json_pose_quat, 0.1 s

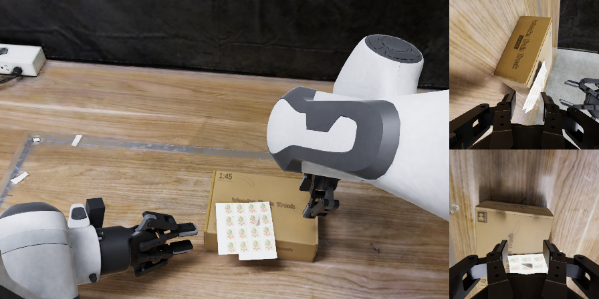R 572 -112 144, -1 15 -99, -99 -10 -1, 47. L 501 98 89, 43 -83 -34, 31 -22 92, 33. Camera 126 -1 804, 63 5 -77, 10 -100 1
{"right": {"position": [0.572, -0.112, 0.144], "rotation": [0.053, -0.740, 0.669, 0.054], "gripper": 0.047}, "left": {"position": [0.501, 0.098, 0.089], "rotation": [0.567, 0.776, 0.264, 0.086], "gripper": 0.033}}

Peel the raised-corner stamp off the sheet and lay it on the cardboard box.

{"right": {"position": [0.569, -0.087, 0.140], "rotation": [0.039, -0.743, 0.667, 0.036]}, "left": {"position": [0.489, 0.083, 0.086], "rotation": [0.586, 0.749, 0.292, 0.097], "gripper": 0.038}}
